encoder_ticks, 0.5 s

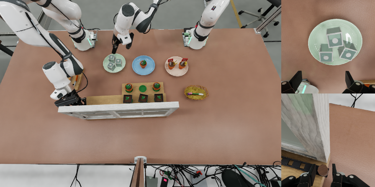R joints -9 27 15 -130 -18 192 2, 659 -399 110, 56 20 -81, 34 -94 0, 36. L joints 52 -54 -111 -100 -79 124 -111, 183 -192 174, -6 -41 -91, 99 -16 1, 86. Camera 823 26 935, -33 -2 -94, 0 100 -2
1942,2355,2222,568,1842,4227,2074,36,2639,1434,781,913,1145,3463,785,86

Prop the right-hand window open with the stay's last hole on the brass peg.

1940,2354,2225,570,1843,4220,2073,6,2639,1434,781,913,1145,3463,785,86
